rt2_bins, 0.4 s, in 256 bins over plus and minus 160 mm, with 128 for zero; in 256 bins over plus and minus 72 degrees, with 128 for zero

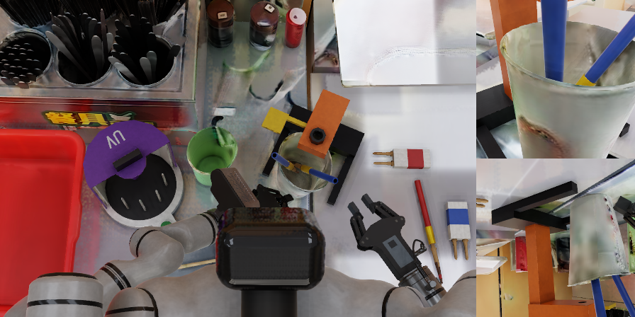R 210 -172 183, 86 51 -10, -50 86 7, 21. L 267 -60 21, 41 -71 -58, -87 -49 -1, 0. Camera -62 38 1220, 33 0 -95, -1 -100 0

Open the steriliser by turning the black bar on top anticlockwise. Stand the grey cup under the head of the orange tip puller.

0 133 132 128 130 125 127 171 130 127 128 128 128 128 255
